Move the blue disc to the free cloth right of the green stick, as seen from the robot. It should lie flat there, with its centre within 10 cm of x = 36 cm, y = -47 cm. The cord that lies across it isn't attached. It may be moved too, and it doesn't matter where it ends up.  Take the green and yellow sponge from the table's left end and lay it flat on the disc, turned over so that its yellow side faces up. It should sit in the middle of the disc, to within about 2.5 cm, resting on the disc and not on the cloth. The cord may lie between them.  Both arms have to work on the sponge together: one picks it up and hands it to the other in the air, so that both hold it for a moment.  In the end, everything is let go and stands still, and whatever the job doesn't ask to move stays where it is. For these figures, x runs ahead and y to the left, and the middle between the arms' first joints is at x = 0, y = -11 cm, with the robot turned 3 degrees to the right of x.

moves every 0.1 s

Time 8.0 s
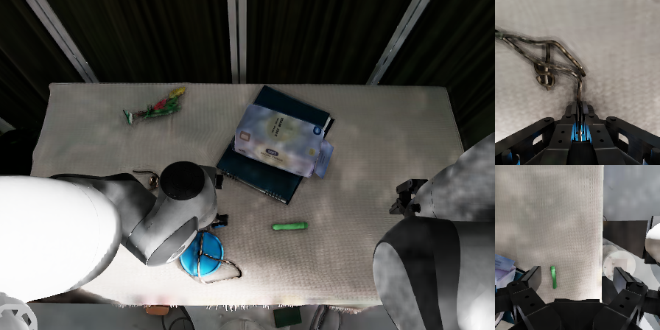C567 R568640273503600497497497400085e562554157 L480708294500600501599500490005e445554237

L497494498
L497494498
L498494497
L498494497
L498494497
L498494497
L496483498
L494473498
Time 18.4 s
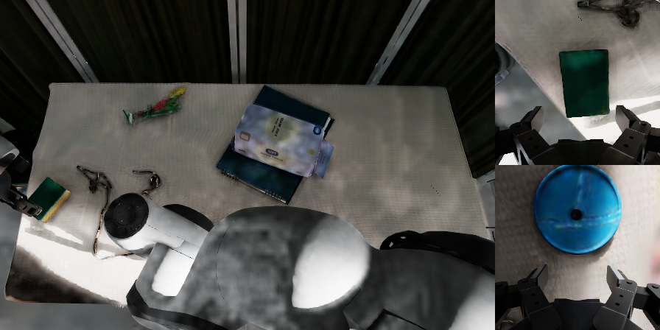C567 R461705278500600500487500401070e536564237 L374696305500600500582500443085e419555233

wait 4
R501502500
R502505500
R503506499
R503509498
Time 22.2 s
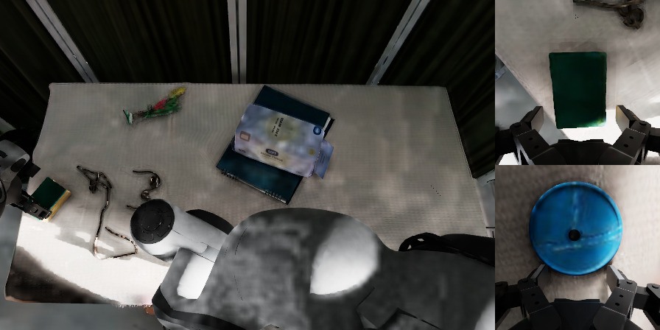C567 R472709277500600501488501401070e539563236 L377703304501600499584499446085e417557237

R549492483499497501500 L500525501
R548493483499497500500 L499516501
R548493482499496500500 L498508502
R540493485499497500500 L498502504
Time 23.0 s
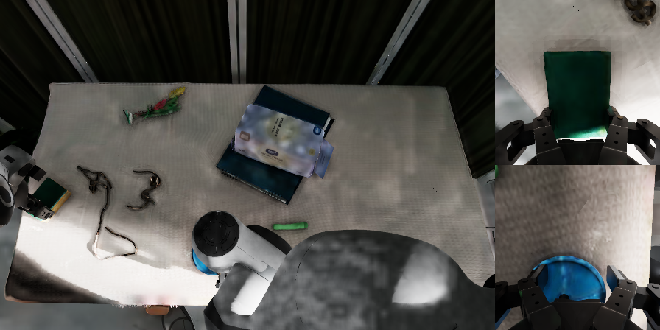C567 R494709272500600500492500400070e547556230 L377708304501600500585499447052e416559240

R545494487500496500500 L499502502500499500460
R547494488500496500500 L499502502500499500460
R550494489500496500500 L499502502500499500460
R550494489500495500500 L499502502
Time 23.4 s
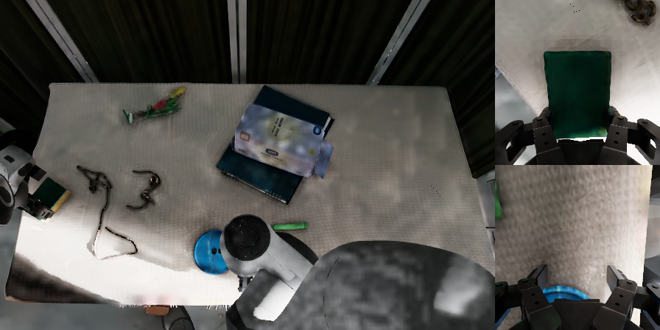C567 R506709271500600500495500400070e551554226 L377708304500600500585499447052e416559240

R550494490500495500500 L499502502
R549494490500495500500 L499489502501500498490
R549495491501495500500 L500477502502501496490
R545495491501495500500 L504463501504502493490
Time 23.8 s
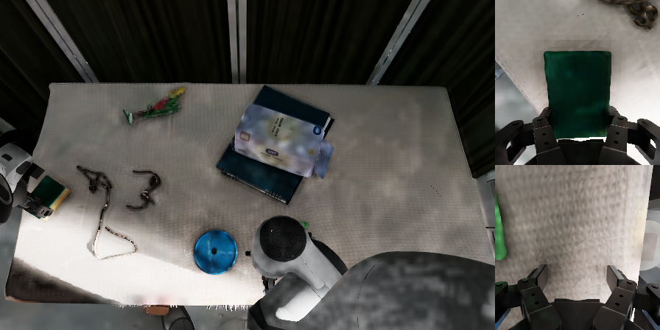C567 R518709270500600499499499400070e555552223 L376707305501600501585500448052e415559240

R541495491501496500500 L509450498505505490490
R537495491501496499500 L512443495506506489490
R535495492501496499500 L523445492507507487490
R535495493501496499500 L534452490508508486490
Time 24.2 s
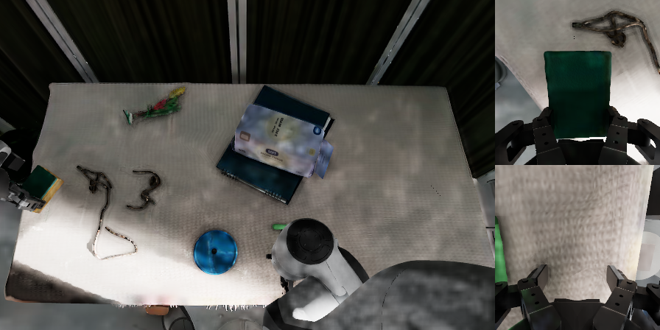C567 R529709269499600499503499400070e557551220 L379693307514599507583493445052e419554231

R534495493501496499500 L539462489508509486490
R535495494501496499500 L546473487507509486490
R536496495501496499500 L550479486507509486490
R536496496501496499500 L551483486507508487490
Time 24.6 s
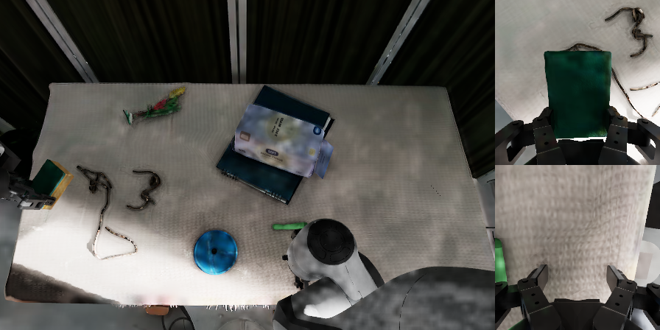C567 R537709269500600499506499400070e559550219 L391686307529595514578485439052e424550224

R537497497501497499500 L552484486508508487490
R538498498501497499500 L552483486508508486490
R537498498501497500500 L551482486509508487490
R536499498500496500500 L551481487509508487490
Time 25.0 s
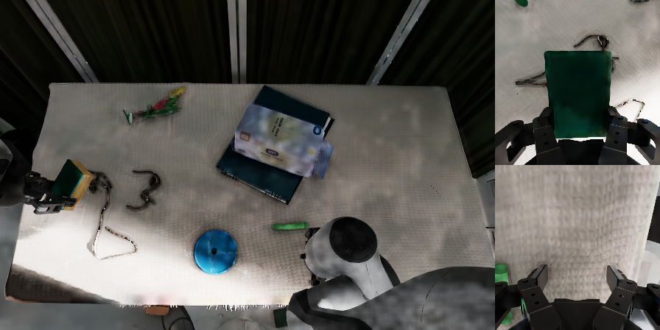C567 R545709270499600500509500400070e561550219 L406682306544588519572479433052e428549221

R536500499500496499500 L552481487509508487490
R535500499500496499500 L552481488509508487490
R534501500500496499500 L553481488509508487490
R533502501500496500500 L554481488509508487490
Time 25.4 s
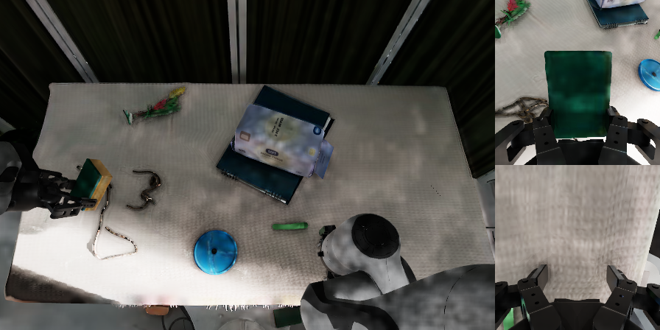C567 R554709271500600500511500401070e564550219 L420678305557579523564474428052e432547218

R532503503500496500500 L552482488509508487490
R532503504500495500500 L553482488510508487490
R531504506500495500500 L553482488510508487490
R530505507500495500500 L551483488510507487490
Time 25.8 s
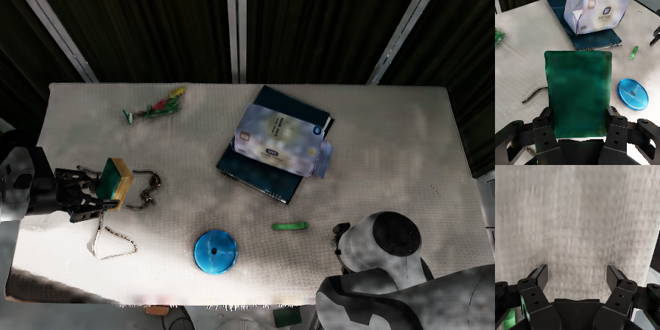C567 R563709273501600501513500401070e567550219 L434674304570568524555472422052e434547216

R529505508499495501500 L552483488510507487490
R529506508499496501500 L552483488510507487490
R528507507498496501500 L551483488510507487490
R526508506498496501500 L551482488510507487490
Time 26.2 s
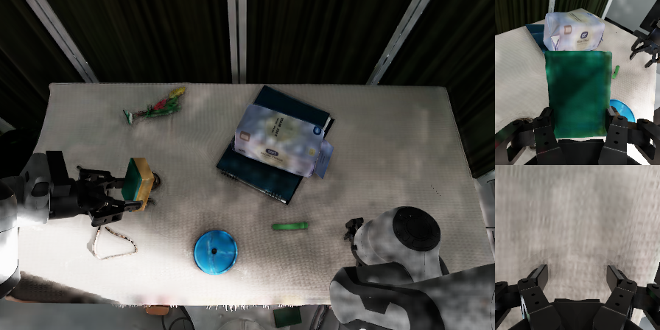C567 R571708276501600502516502401070e569550219 L449670303580554525546470416052e435547216

R525508505498496501500 L551482489510507487490
R523508504498496501500 L550483489510507487490
R513497502497497504500 L551483489511507487490
R503486500497498507500 L551484489511507487490
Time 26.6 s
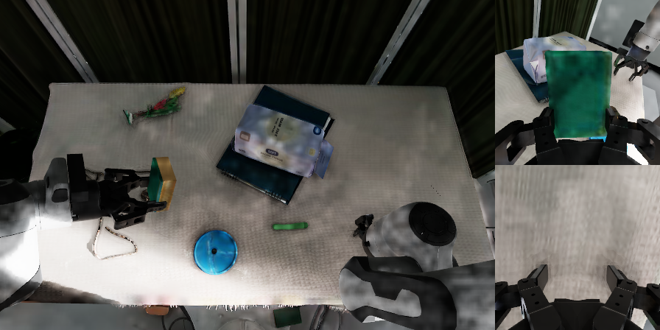C567 R576709278499600502517502401070e571550220 L463665301588540524537472412052e436547216

R495477499497499510500 L550486489510507486490
R489464499498499512515 L550487490510507486490
R488455499498499513515 L550488491510506485490
R487450500499500514514 L549489492510506485490
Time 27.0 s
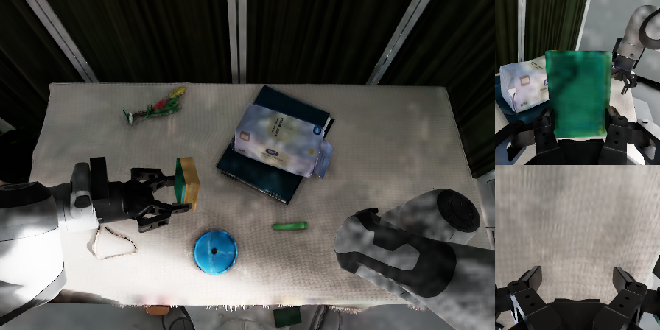C567 R572701279486599498515501401084e566548213 L477660300594526522528475407052e437547218

R487449502499500515500 L550490491509506485490
R485451503500501516500 L550490492509507485490
R485455503500501517500 L549490492509507485490
R484458504500501518500 L549489493510507484490
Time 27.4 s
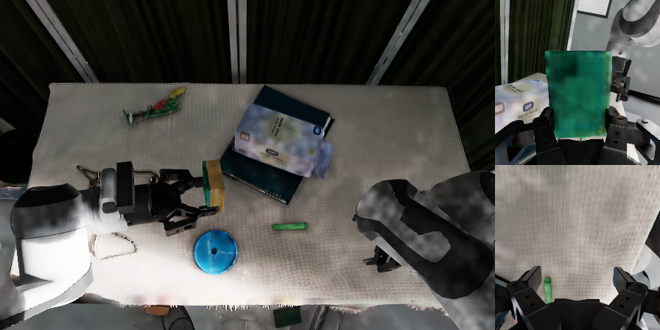C567 R568688281471596497513501401085e559546203 L491657298598511517519479404052e436549223

R482459505500501519500 L549488495510506484490
R480460506500501519500 L549488497510506484490
R479459507501501519500 L549488498510506484490
R478457508501502519500 L550487498510506484490
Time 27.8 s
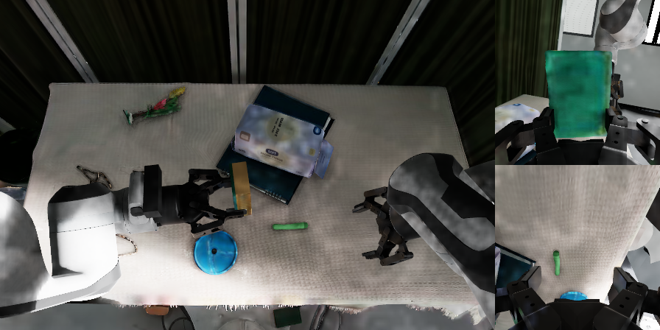C567 R564677283455589496510500401085e558546199 L505653296599496512511485402052e436551231

R478457508501502519500 L548487498510506484490
R478456508502502520500 L549487498510506483490
R477456508502501520500 L549487498510506483490
R478457508502501519500 L548487498510505483490e504524542
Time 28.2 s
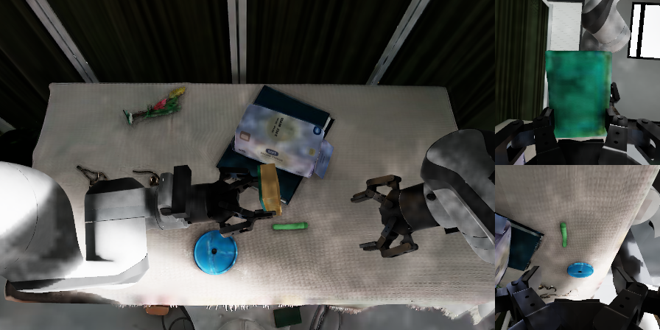C567 R559665286440580496507500400085e559546197 L519650295598481504503492400052e436555240

R477455509502501520500 L542489499508504484490e506523538
R476452510502502521500 L537490499507504486490
R478456509502502519500 L527492500506503489490
R478455509502502520500 L515494502505501492490
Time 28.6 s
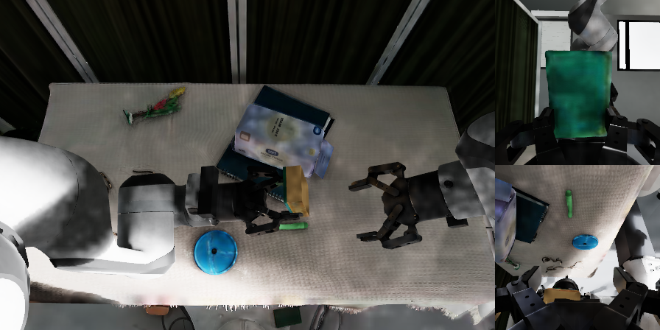C567 R554653288427568497504501400085e560546197 L530647294595470498497497400052e438560249

R477453510501503521500 L506495503504499494490
R478457509501502519500 L501496502503499496490
R478459510500503518500 L499496500502499497490
R479463510500502517500 L499495499502499497490
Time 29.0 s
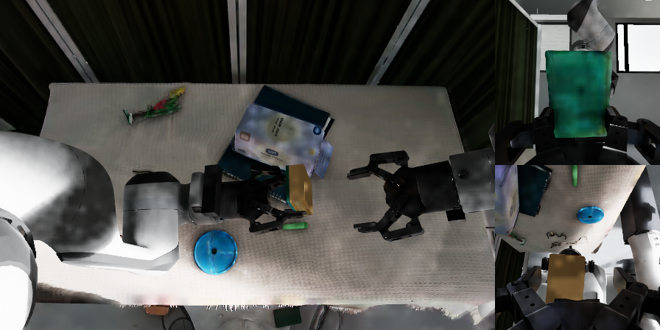C567 R550643290418557499502501400085e560546196 L531647294595468498497498400052e438562251

R479467509500502517500 L499495499502499497490
R482471509500502515500 L499495499502499497490
R486479507500502512500 L499495499502499497490
R486486507500501510500 L499496499502499497490
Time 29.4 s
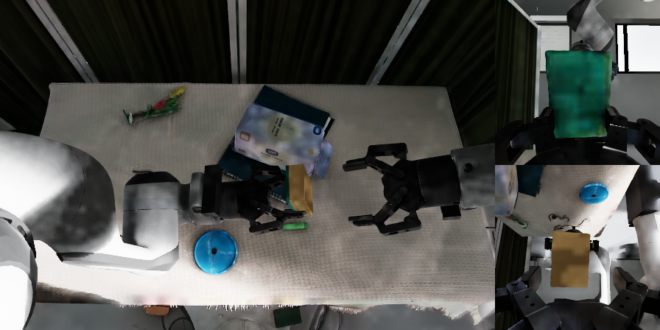C567 R546636291412547501500501400085e561546196 L531647294595467497497499400052e438562251

R484491506500501510500 L499497500502499498490
R483493506500501510500
R483495505500501510500
R484496504500501510500
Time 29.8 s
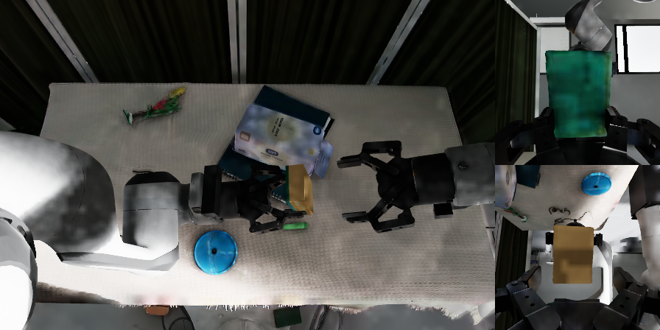C567 R543634293409542501499500400085e562546197 L531646294594467497497500400052e438562251

R484497503500501509500
R484497502500501509500
R487497501501501508500
R489496501501501507500
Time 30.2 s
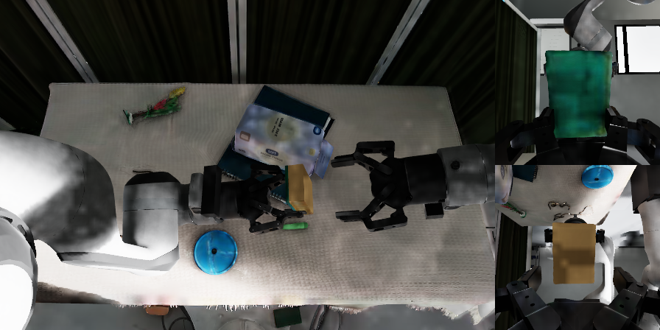C567 R540635293408539501499499400085e562546198 L531646294594466498498500400052e438562251

R492496501501501506500
R493496501502501505500
R493496501502500505500
R493496501502500505500
R493496501502500505500
R494496501502500505500
R494496501502501505500
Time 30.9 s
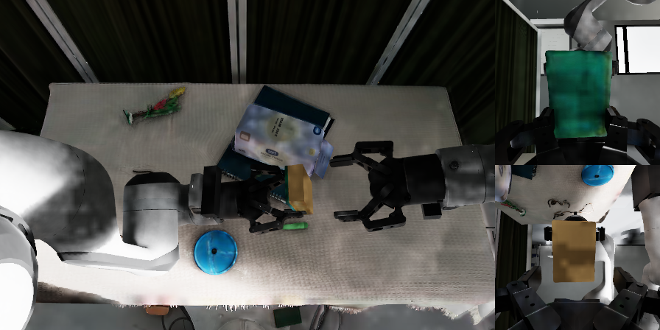C567 R540634293407537501498499400085e562546198 L531646294594466498498500400052e438562251

R495498501502500504500
R496498501502500503500
R496498500502500503500
R496498501502500503500
R496498501502500503500
R496498501502500503500
R496498501502500503500
R496498501502500503500
